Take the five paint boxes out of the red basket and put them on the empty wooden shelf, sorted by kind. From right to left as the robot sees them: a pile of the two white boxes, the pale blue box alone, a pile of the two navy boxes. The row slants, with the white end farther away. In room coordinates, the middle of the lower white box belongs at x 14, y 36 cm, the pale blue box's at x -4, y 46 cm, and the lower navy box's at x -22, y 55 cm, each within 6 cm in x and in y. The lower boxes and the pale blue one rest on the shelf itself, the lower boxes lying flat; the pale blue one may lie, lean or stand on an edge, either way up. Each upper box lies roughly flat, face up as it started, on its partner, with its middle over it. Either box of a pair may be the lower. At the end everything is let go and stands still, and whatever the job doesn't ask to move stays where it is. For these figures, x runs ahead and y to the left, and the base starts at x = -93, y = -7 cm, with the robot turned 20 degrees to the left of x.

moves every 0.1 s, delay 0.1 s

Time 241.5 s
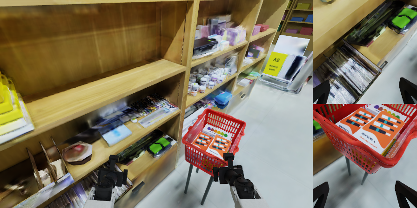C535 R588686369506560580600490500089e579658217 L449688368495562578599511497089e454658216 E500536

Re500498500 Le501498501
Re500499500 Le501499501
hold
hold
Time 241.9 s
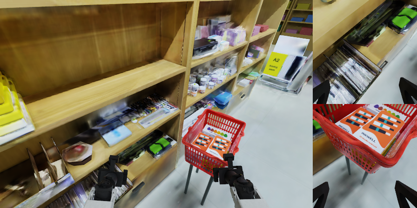C535 R588687369506560580600490500089e582657218 L449690367495563578599511497089e454658215 E500536

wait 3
R507499500493489495493 L500509483498500500500
R513499501486478490493 L499519467495500500500
R527497501481471485487e603474528 L499530456493500501500
R536493502480467482491e617461538 L499531454492500501500
R539494499476463480487e627446547 L499528456493500500500
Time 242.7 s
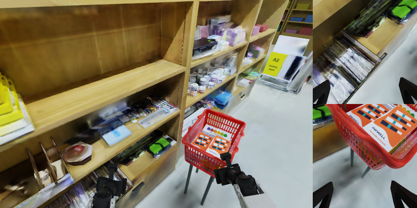C535 R589687369495569572596485522073e596654222 L449699354495568573599511496089e454657206 E500536

R543496494471459477491e633431556 L499526457493500500500
R547497488466457474486e635416564 L498525458494500501500
R558496483462455470491e633402573 L498526457494500501500
R571493475458455465486e629390578 L498527456493500501500
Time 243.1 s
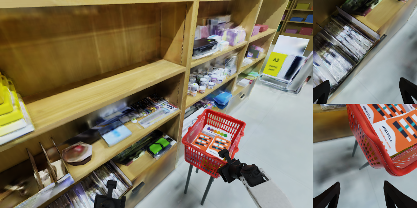C535 R588687370485579560585480549054e615646231 L449710338495574567599511495089e453655194 E500536

R582491467454455461491e621382580 L497526457493500501500
R596488454450456456485e612377576 L497525458494500501495
R610484443448458452490e602376570 L497524458494500501495
R629480427448457449483e598375553 L497525457493500501495
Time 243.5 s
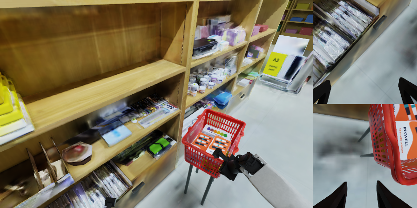C535 R587687367484591539562478576034e632633243 L448720322495579561599511494084e453653183 E500536

R644477411448455447488e595376536 L497525457493500501500
R661475393452453451482e598375507 L497525458494500501500
R676473378455450455489e599374479 L497525458494500501500
R688474364461449464485e601370448 L497526457493500501500
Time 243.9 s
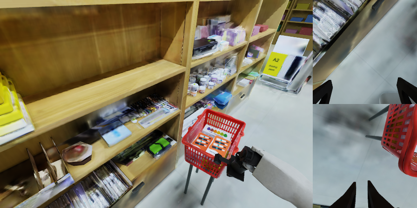C535 R597687359496598519536484592009e646617251 L448729307494584554599511493083e453649174 E500536

R674476375465457469491e586389445 L498516473496500501500
R671480370469458475500e579393430 L498514473496500501500
R658484375473462481500e569403427 L498508483
R648488376477465489500e563403420 L499502493
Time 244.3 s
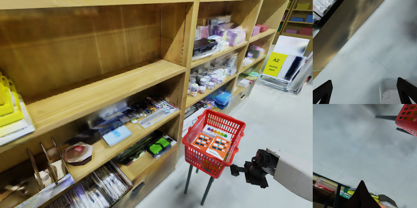C536 R616686341506600508512492599000e659602243 L446740291494587549599511493083e452649165 E500536

R632491384481469495500e554409422
R623493385485472503500e548406422
R606496393488476506500e539411430
R599498393492477514500e533406434
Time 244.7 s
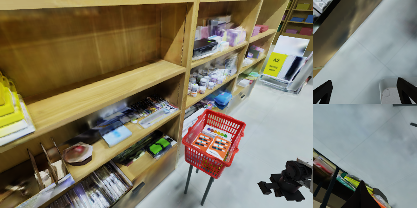C536 R639686324508600501492500600000e669587231 L446740291493587549599511493083e452649165 E500536

R582496409494482515500e525416446
R582496408497483522500e520415450
R568493426499488520500e514431460
R553492445499493514500e509449472
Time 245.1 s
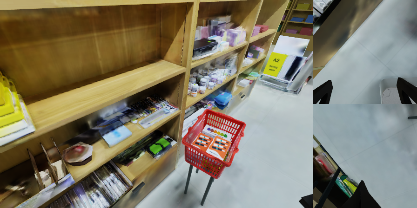C536 R656688302492600497474501596000e674570219 L445740291493587549599512493083e452649165 E500536

R535490467500498507500e504467483
R515496483e502484493
R499502493
R494503496
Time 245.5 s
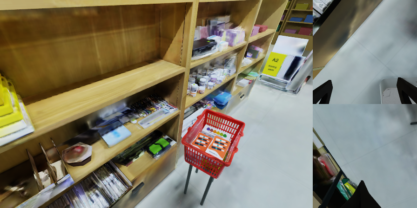C536 R667686294487599496472500596000e676560214 L445740291493587549599512493083e452649165 E500536

R496501499
R498501499
hold
E330572
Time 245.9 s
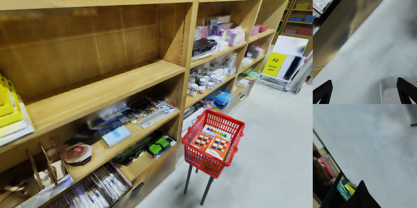C536 R666686293486599496472500596000e676560214 L445740291493587549599512493083e452649165 E492539

E330572
E366527
E439498
E488499
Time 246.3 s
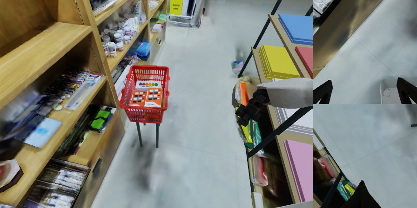C550 R615678361490599489426500567000e665552299 L429732244469587538588512546083e500641140 E468550

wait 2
B504497504
B507493508
B511490512
B513488514
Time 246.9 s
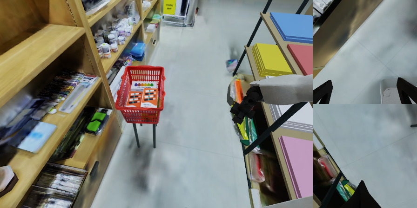C550 R609678366491599489423500564000e662552307 L428732240467587536586512550083e505641140 E466550

B514487515
B514486515
B514486514
B514486514
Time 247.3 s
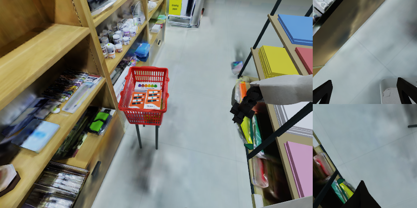C550 R607680369491599489423500563000e661555309 L427734242467587536586512550083e504643142 E466550

B514486514
B514486514
B514486514
B514486514
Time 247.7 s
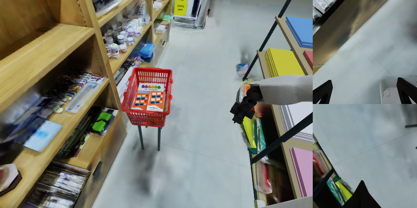C551 R606680366491599489423500564000e659555305 L425734240467587536586512549083e501643139 E466550

B514486514
B515486514
B515487514
B515487514
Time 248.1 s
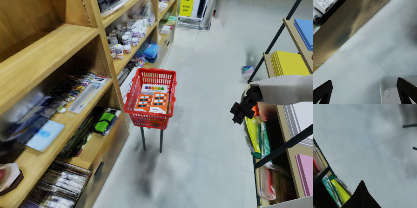C550 R606682371491599489423500564000e659557311 L425736244467587536586512550083e502645144 E466550

B514487514
B514486514
B514486514
B514486514
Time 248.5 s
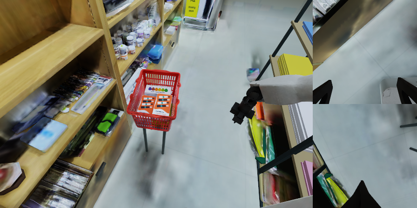C550 R606679366491599489423500563000e659553306 L425733240467587536586512550083e502642139 E466550

B514486514
B514486514
B514486514
B514486514
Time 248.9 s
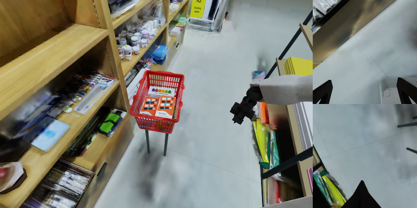C550 R606680368491599489423500564000e659554308 L425733243467587537586512549083e501642142 E466550

B514486514
B514486514
B514486514
B514486514
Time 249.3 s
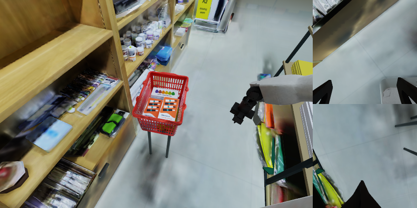C551 R606682364491599489423500564000e659556304 L425736238467587536586512550083e501644137 E466550

B514486514
B514487514
B514487514
B514487514
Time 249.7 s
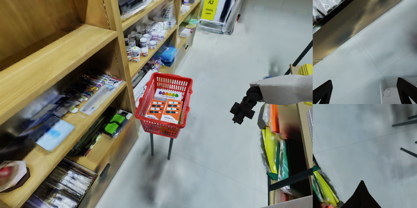C549 R607678370491599489423500564000e660553310 L426732243467587536586512550083e503641143 E466550

B514486514
B514486514
B514486514
B514486514
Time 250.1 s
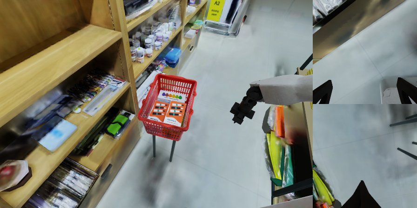C550 R605678370491599489423500564000e658552310 L424732245467587536586512549083e500641144 E466550

B514486514
B514486514
B514486514
B514486514
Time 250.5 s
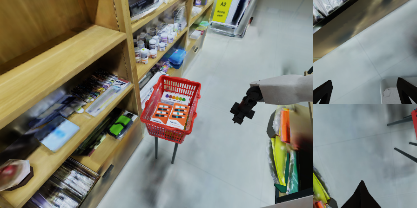C550 R605684370491599489423500564000e658558310 L424738245467587536586512550083e500646144 E466550

B514486514
B514486514
B514486514
B514486514
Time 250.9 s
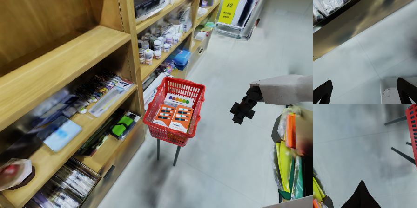C550 R606678370491599489423500564000e660552310 L426732244467587536586512550083e502641144 E466550

B514486514
B514486515
B514486514
B514486514
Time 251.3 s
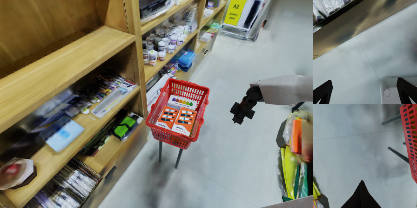C550 R605678370491599489424500565000e657552309 L423732247468587537587512548083e497641145 E466550

B514486514
B514487514
B513487515
B513487514
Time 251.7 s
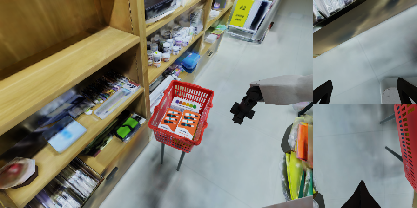C550 R607678368491599489423500564000e661553308 L427732242467587536586512550083e504641141 E466550

B513486514
B514486514
B514486514
B514486514
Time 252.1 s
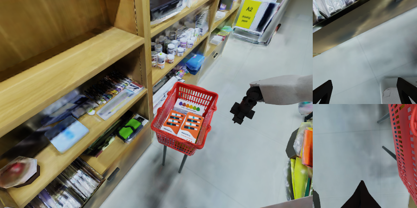C550 R606679373491599489423500564000e659553313 L425733246467587536586512550083e502642146 E466550

B514486514
B514486515
B514486514
B514486514
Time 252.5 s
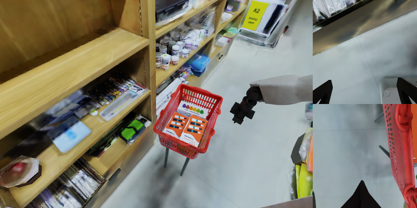C550 R607678369491599489422500563000e660552309 L427731242467587536586512550083e504640142 E466550

B514486514
B514486514
B513486514
B513486514
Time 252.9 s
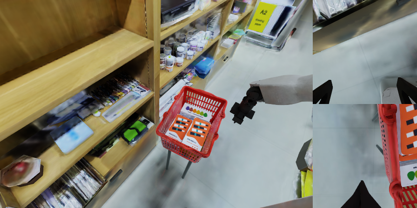C550 R607680369491599489423500564000e661554309 L427734243467587536586512550083e503643142 E466550

B513486514
B514486514
B514486514
B514486514
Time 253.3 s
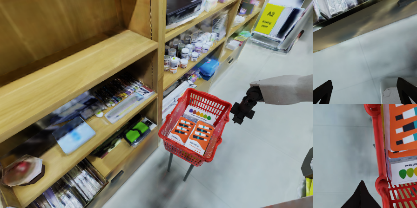C550 R607681367491599489423500563000e661555307 L427735241467587536586512550083e504644140 E466550

B514486515
B514486514
B514486514
B514486514
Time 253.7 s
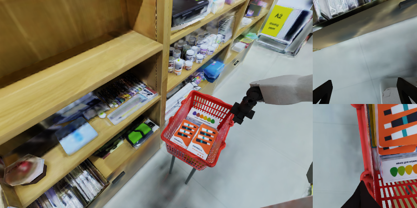C550 R610682367491599489423500564000e663556307 L429735241467587536586512550083e506644140 E466550

B513486514
B513486515
B513486514
B514487514
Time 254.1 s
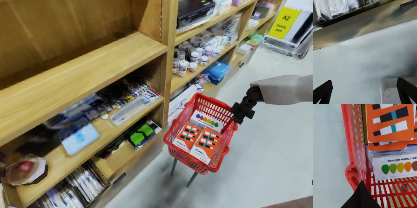C550 R611678369491599489422500562000e665552310 L432732240466587536585512551083e510641141 E466550

B514487514
B514486514
B514486515
B513486514
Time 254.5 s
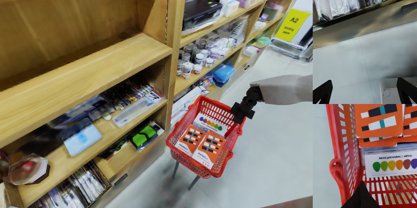C550 R604677370491599489423500564000e658552310 L424731243467587536586512550083e501640143 E466550

B513486514
B513486514
B513486514
B514486514
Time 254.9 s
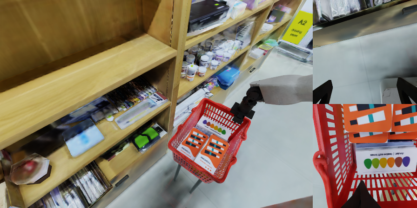C550 R608677370491599489423500564000e661552310 L426731245467587536586512549083e502640144 E466550

B514486514
B514486514
B514486515
B513486515
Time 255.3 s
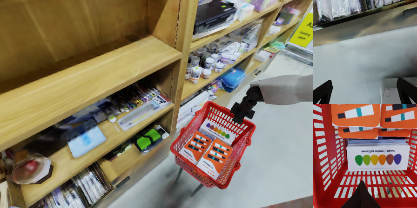C550 R609683373491599489423500564000e662557313 L428737247467587536586512550083e504645146 E466550

B510490510
B506493505
hold
hold
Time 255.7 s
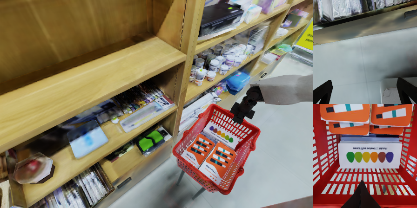C551 R606679368491599489423500564000e659554307 L425733242467587536586512550083e501642141 E466550

hold
hold
R513517492496500494500
R526534484493500488500
R531545480492501486500
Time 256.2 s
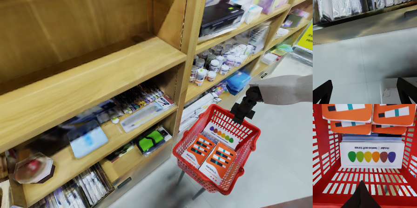C551 R610683367497599486423507564000e658558308 L425733242467587536586512549083e501642141 E466550

R532549475491501486500
R530548478492501487500
R527547482493501488500
R517552487495500492500
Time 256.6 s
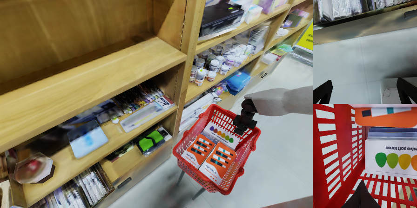C551 R624702359516595474428529563000e654572309 L425733242467587536586512549083e501642141 E466550

R507557492497500496500
R499544494
R495529496
R498518499
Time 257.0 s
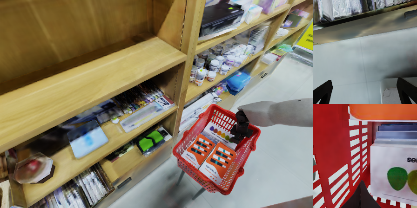C551 R625720354519593470429534562000e649585310 L425733242467587536586512549083e501642141 E466550

R503515503
R500514501
R497514501
R490510505
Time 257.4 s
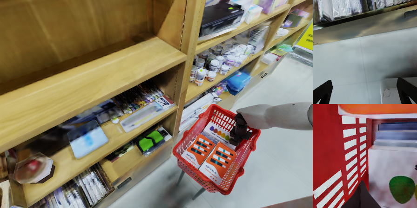C551 R627725356520594471430535562000e646590309 L425733242467587536586512549083e501642141 E466550

R485506510
R486502511
R485501512
R490500508
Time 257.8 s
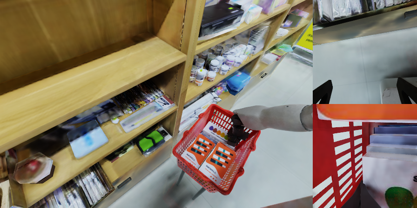C551 R624727358522593470430536562000e644593310 L425733242467587536586512549083e501642141 E466550

R495500503
R505500495
R512500489
R511504490
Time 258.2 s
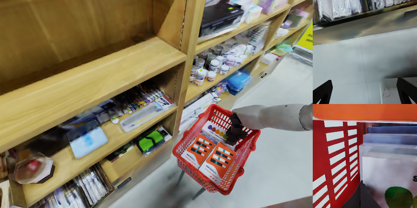C551 R623727358520594472429533562000e644593310 L425733242467587536586512549083e501642141 E466550

R510507493
R504510498
R499513499e495514495
R493511501502500504500e498510495
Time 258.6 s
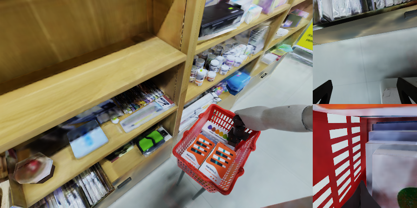C551 R626729357520594472429534562000e645593309 L425733242467587536586512549083e501642141 E466550

R492509500504500506500
R490504505508500509500
R488502507510500511500
R486501508511501513500
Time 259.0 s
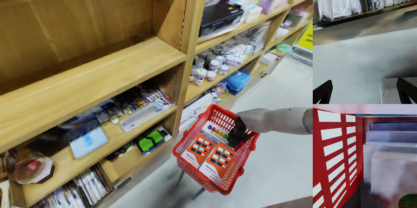C551 R626731358512597479426523564000e646593307 L425733242467587536586512549083e501642141 E466550

R485501509511501513500
R488501506508500510500
R489501505506500508500
R495499500502500503500
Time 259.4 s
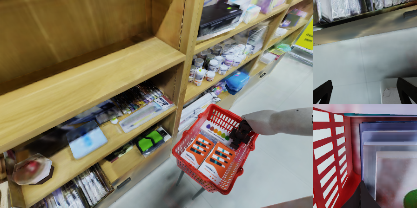C551 R624732359500599489425507565000e649590306 L425733242467587536586512549083e501642141 E466550

R499497496499501499500
R497489498501500502500
R494483502504500506500
R493485508504500505500
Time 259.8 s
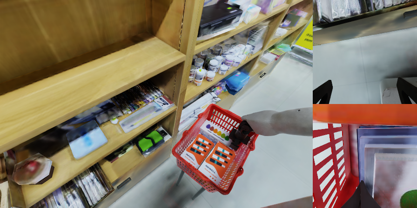C551 R621729358496600491424503565000e651588306 L425733242467587536586512549083e501642141 E466550

R496492511
R497499505
R496501501
R498501500
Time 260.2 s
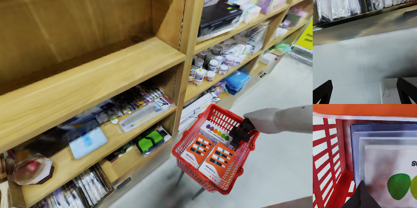C551 R621727361496600493425502566000e652585306 L425733242467587536586512549083e501642141 E466550

R498500501
R498500501
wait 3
R498500501
R496500503
R496500503
R497499502
R497499502
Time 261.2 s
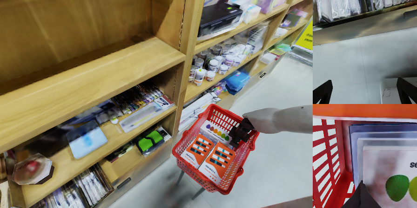C551 R621727361496600492425502566000e651586306 L425733242467587536586512549083e501642141 E466550

R497499502
R497499502
R497499502
R497499501
R498499502
R498499501
R498499501
R499499501
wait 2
R499494501
R499489502499501499500
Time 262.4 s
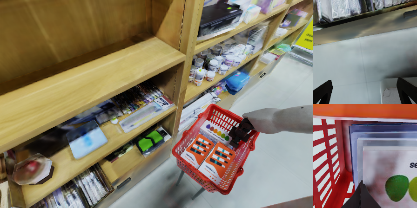C551 R620727361496600493424502565000e652585306 L425733242467587536586512549083e501642141 E466550

R497481503500501500500
R498474506
R495467508502500502500
R495463511502500502500
